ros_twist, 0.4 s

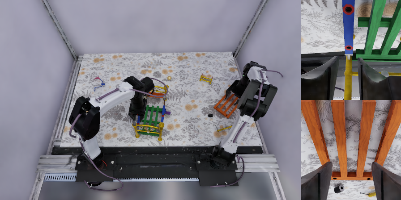R 352 -457 42, 0 0 -100, -70 -71 0, 55. L 204 92 105, -3 0 -100, -14 -99 0, 27. Camera -180 10 949, 51 2 -86, 0 -100 -2

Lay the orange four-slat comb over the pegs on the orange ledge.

right_twist: {linear: {x: 0.005, y: -0.007, z: -0.032}, angular: {x: 0.00, y: -0.02, z: 0.00}}
right_gripper: {position: 0.056}
left_twist: {linear: {x: 0.000, y: 0.000, z: 0.000}, angular: {x: 0.00, y: 0.00, z: 0.00}}
left_gripper: {position: 0.028}
